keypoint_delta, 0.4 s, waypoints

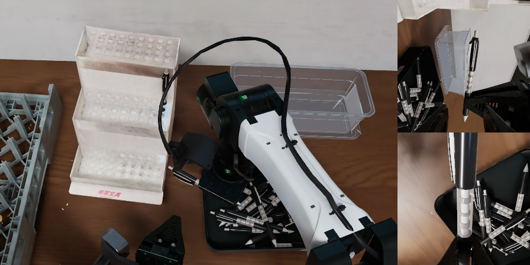R 106 715 337, -2 100 -2, 46 3 89, 9. L 25 712 270, 30 18 94, 0 -98 18, 28. Camera 879, 8 84 54, 100 -9 0

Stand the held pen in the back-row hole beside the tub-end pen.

R470494494523501507491500495 L500500500500505499500496501
